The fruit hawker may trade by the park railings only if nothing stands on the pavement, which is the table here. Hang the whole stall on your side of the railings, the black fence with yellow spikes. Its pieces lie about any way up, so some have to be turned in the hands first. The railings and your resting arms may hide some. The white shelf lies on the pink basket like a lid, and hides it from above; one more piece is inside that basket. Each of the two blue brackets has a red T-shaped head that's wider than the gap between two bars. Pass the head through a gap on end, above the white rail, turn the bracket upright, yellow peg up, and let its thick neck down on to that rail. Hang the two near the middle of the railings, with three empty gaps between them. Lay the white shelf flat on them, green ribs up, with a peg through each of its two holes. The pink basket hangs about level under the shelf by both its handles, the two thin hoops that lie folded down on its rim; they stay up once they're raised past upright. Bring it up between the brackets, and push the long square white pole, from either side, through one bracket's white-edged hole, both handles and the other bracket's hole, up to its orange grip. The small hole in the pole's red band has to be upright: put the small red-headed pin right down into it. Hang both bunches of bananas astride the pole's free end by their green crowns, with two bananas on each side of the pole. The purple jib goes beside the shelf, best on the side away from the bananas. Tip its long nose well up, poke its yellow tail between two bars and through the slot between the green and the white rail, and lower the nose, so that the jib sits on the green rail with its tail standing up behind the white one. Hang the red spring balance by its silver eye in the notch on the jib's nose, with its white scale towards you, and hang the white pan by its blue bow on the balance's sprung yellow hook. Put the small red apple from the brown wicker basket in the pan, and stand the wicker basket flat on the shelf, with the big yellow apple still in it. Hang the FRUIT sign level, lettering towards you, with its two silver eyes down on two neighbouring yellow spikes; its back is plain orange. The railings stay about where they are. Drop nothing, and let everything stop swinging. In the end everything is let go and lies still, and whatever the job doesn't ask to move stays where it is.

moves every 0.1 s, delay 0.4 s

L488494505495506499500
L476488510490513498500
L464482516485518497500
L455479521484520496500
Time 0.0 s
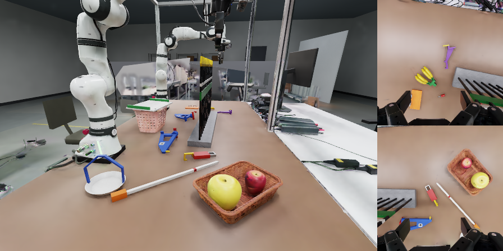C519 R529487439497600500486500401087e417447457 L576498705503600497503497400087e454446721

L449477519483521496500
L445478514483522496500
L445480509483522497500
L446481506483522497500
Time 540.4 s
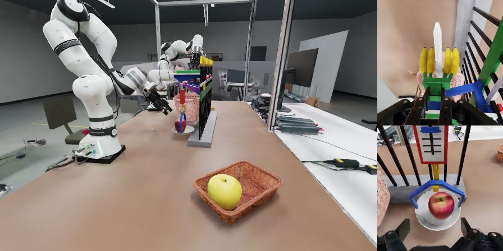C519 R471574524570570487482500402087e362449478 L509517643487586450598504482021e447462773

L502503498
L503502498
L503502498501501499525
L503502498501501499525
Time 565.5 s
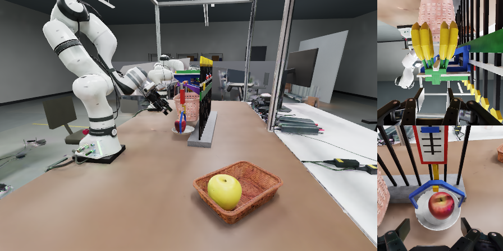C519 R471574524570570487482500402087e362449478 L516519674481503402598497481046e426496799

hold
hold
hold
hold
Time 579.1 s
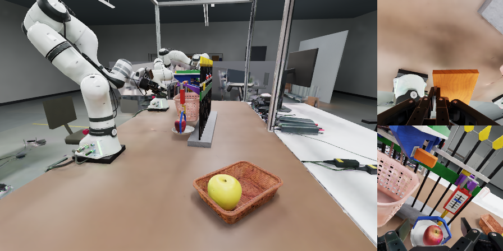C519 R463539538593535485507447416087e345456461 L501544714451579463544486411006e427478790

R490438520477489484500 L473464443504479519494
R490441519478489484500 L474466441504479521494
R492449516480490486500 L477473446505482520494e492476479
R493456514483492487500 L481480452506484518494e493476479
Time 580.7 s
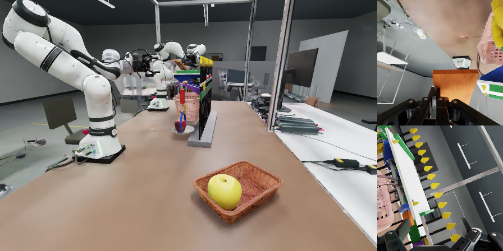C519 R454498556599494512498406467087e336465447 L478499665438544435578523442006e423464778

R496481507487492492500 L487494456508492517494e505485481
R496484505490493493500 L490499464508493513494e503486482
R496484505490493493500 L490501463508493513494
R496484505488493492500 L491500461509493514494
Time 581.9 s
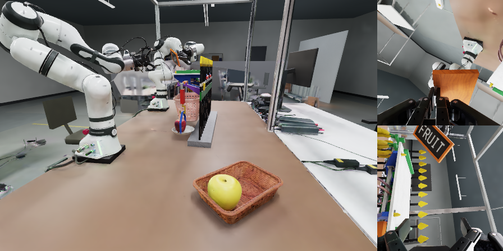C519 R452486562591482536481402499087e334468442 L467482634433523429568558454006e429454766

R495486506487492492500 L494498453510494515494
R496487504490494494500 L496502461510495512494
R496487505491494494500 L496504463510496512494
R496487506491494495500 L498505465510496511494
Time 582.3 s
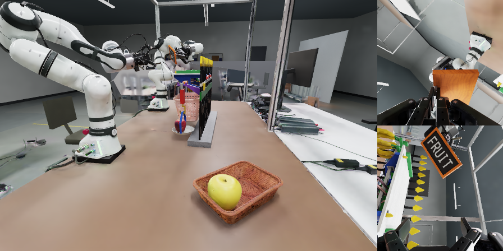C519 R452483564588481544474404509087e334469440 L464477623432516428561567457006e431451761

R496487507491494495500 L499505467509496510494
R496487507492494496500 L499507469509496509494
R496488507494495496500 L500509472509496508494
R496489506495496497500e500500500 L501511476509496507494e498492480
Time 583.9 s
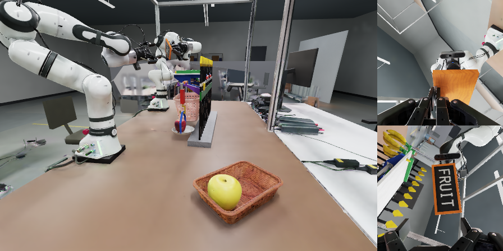C519 R450476567575481563454416530087e337468436 L459470604433508427546582466006e435446748

R499496506 L499500503
R500498504 L499499503
R500499503 L498498502
L498498502
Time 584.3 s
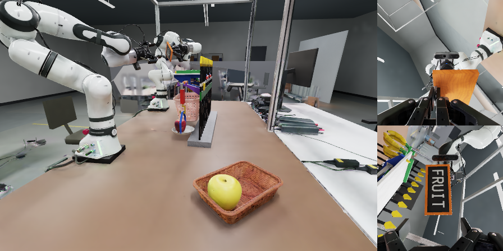C519 R450476568575482564453417531087e338467436 L460473602434510426546584470006e434446747

L498498502
L498498502
L499499501
L499499501
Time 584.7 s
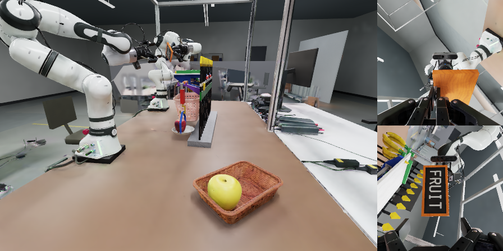C519 R450475569574483565454417531087e339466437 L460473603434510426546584470006e434446747

hold
hold
hold
hold
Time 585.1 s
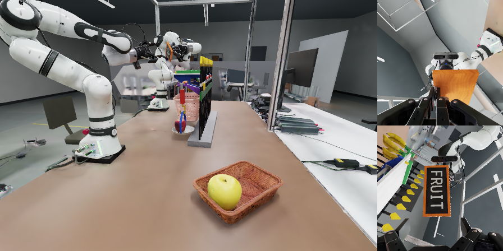C519 R450475569574483565454417531087e339466437 L460473603434510426546584470006e434446748

R511498508
R522495518
R524495520
R532495525
R534495527
R531496524
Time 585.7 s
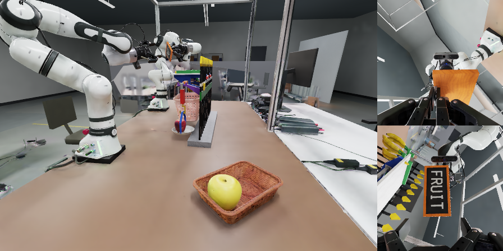C519 R450475570573483566453417530087e340464438 L460473603434510426546584470006e434446748

R528496523
R524496520
R521495517
R519494514
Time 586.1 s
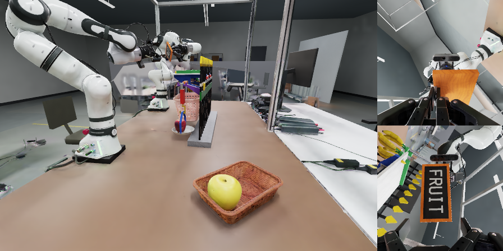C519 R456474575574483566454417530087e345459443 L460473603434510426546584470006e434446748

R515495511
R513495509
R512495509e515491507
R512495508e516491507
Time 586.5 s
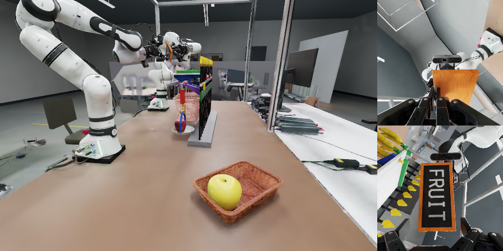C519 R462473580574484566454416531087e351454448 L460473603434510426546584470006e434446748

R513495509
R510496509
R507497508
R505497506
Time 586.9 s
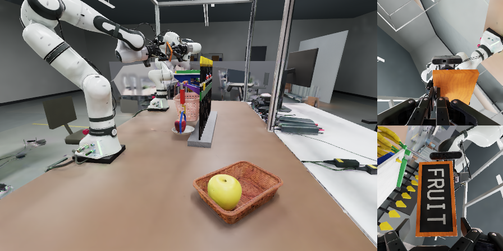C519 R465472582574484565455416530087e354452450 L460473603434510426546584470006e434446748

R504497504501501497500
R503497503501501497500
R502498502500501498460
R501500501500500498460
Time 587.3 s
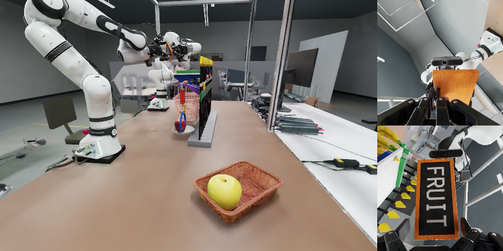C519 R467472583574484565456415530087e356450452 L460473603434510426546584470006e434446748

R501500500500500499460
R500500500500500500460
R500500500500500500460
R499500500500500500460
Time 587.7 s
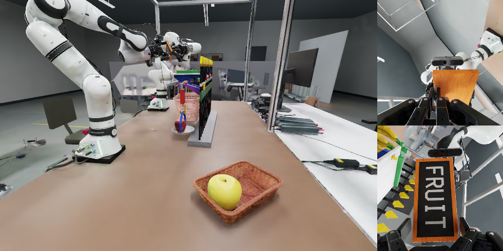C519 R467471584574482565454416530074e358450452 L460473603434510426546584470006e434446748

hold
hold
hold
hold
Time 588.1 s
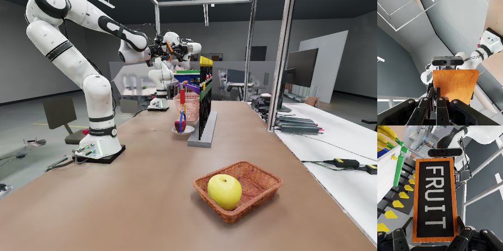C519 R468471584574482565454416530074e358450452 L460473603434510426546584470006e434446748

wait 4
L500500499500501500538
L500500499500501500538
L500500499500501500537
L501501500500500500527
R502500498 L503502500500500500517
R502500498 L503502501500500500508
R502500498 L502502500
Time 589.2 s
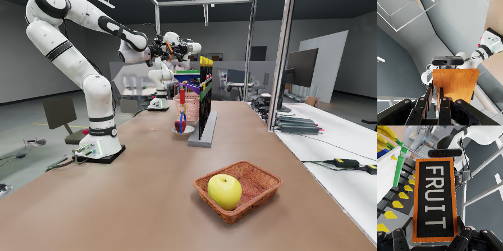C519 R467471585574482565454416529074e358450452 L459472603433509426546583469026e434446748

R502500498
R502500498
R502500498
R502500498
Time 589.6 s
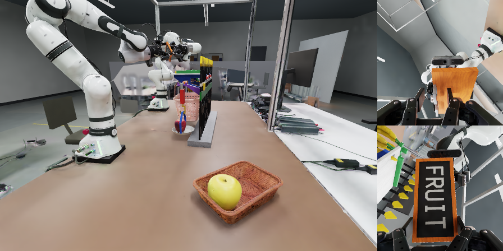C519 R467471585574482565454416529074e358450452 L460473603434509426546583469043e435446748

R502500498
hold
L505499506
L510498512
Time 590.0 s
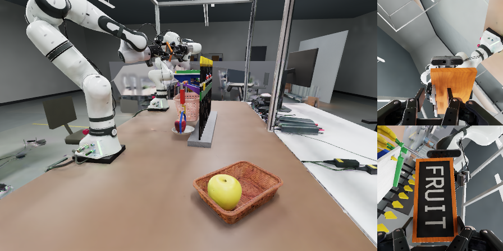C519 R467471585574482565454416529074e358450452 L460473603434509426546583469043e435446747

L519497521
L524497527
L524496528
L515497521
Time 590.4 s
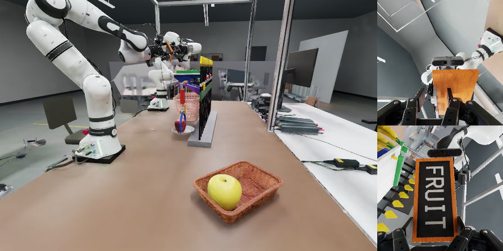C519 R468471584574482565454416530074e358450452 L460473603433509426546583469043e435446748

L511497517
L508497515
L508496515
L508496515
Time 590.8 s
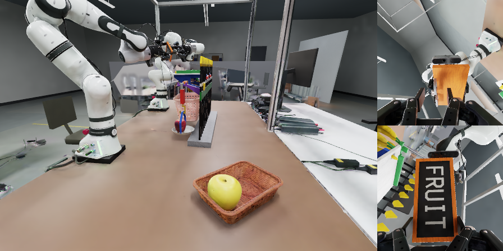C519 R468471584574482565454416530074e358450452 L467472610434509426546583469043e435446748

L506496513
L505497512
L504497511
L504497511
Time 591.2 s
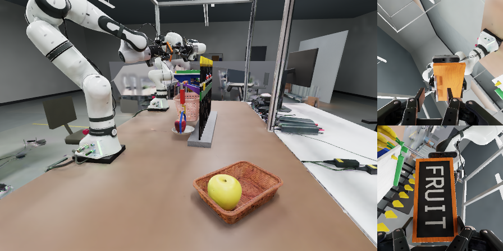C519 R468471584574482565454416530074e358450452 L471472614433509426546583469043e435447749

L504496511
L502496508
L500497506
L498497504
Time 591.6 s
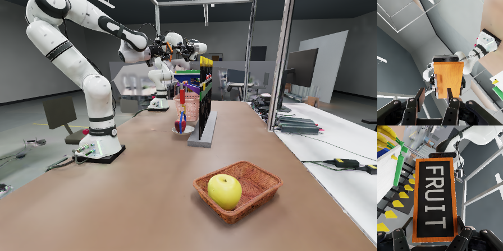C519 R468471584574482565454416530074e358450452 L473472617433509426546583468043e435447750

L498498504
L498498504
L498498504
L498497504
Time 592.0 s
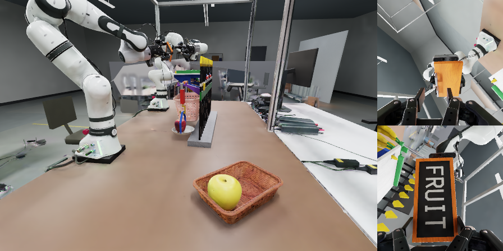C519 R468472584574482565454416529074e358450452 L474471618433509426547583468043e435447750

L498497503
L498498502
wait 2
L499502499
L499502499
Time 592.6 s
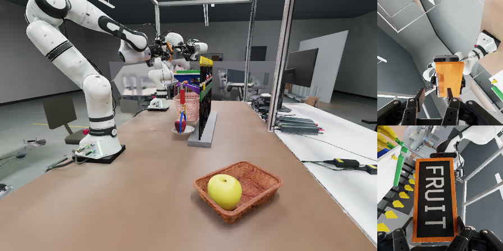C519 R468472584574482565454416529074e358450452 L474471619433509426546583469043e435447751

L499502499
L499502499
L499502499
hold
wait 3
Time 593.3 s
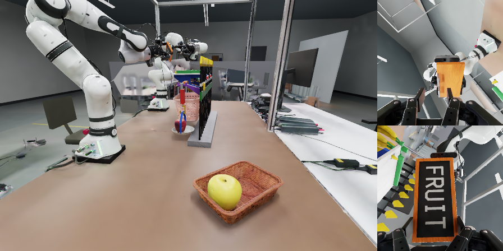C519 R468471584574482565454416529074e358450452 L474471619433509426546584469043e434447751

hold
R508503488501503502490
R517506476503505504490
R525508465504508505490
R520506471504506504490
R519506469504507505490
R519506466505507505490
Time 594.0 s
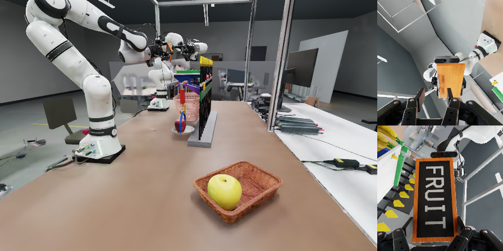C519 R469472583575482564455416529074e358450452 L474471619433509426545584469043e434447751

R523507460506508506490
R517506468504506505490
R517507467504506505490
R517507465505507505490
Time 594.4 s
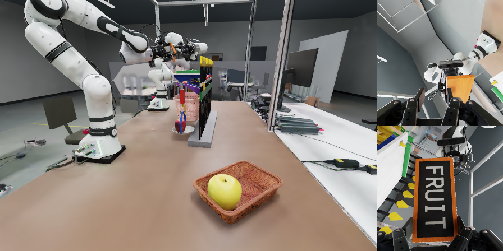C519 R476474573580484557462412528074e356451450 L474471619433510426546584470043e434447751

R520508460506508506490
R515507468504506505490
R515507467504506505490
R516508464505506505490
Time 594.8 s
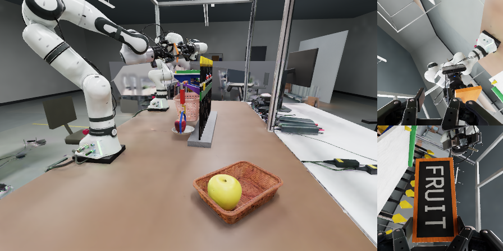C519 R482476563585485551469409526074e355452449 L474471619433510426546584470043e434447751

R519510459506508506490
R515508468505506505490
R514509467505506505490
R515509465505506505490
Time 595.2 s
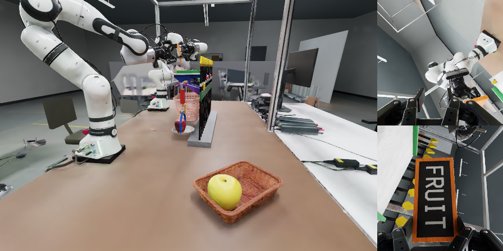C519 R487478554588487545474406524074e353453447 L474471619433510426546583469043e434447751

R518511460506507506490
R514509468504505505490
R515510468504505505490
R516511467505505505490
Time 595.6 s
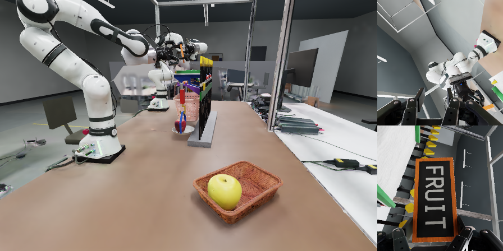C519 R493481542592489538481404519074e352454446 L474471619433510426546583469043e434447751

R519513462506506505490
R515510470504505504490
R515511470504504504490
R516511468504504504490
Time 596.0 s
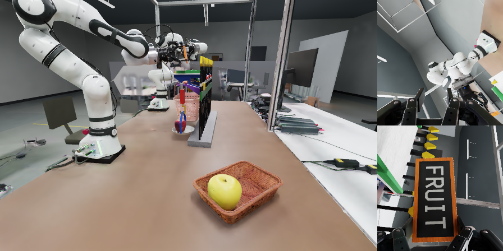C519 R498484531595493531488402514074e351454445 L474471619433510426546583469043e434447751

R519513465504505504490
R516511472503504503490
R515511476502503503490e509496496
R514510481502502503490e511495496
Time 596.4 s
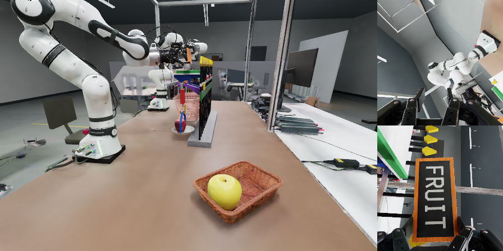C519 R503487521597495524493401508074e352454445 L474471619433510426546583469043e434447751

R514510483502501503490
R512510488501501502490
R510509493
R509508496500499501490
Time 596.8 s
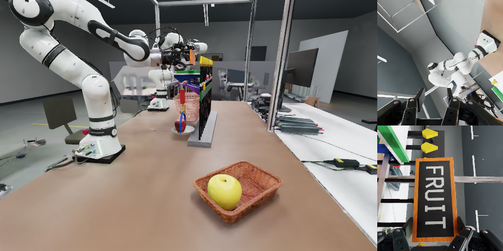C519 R507490513598497519497400503074e352454444 L474471619433510426546583469043e434447751

R509507496500499501490
R509506496
R508506497500500501490
R508505498
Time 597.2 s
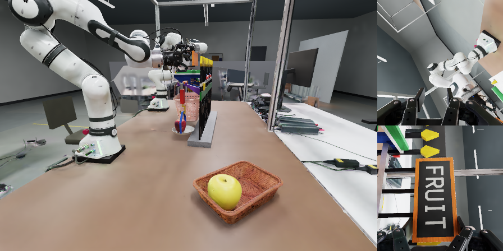C519 R510492507599499517499400500074e353454443 L474471619433510426546583469043e434447751

R507504500e511496495
R506503502e511496495
R505502504
R505501505497499499490
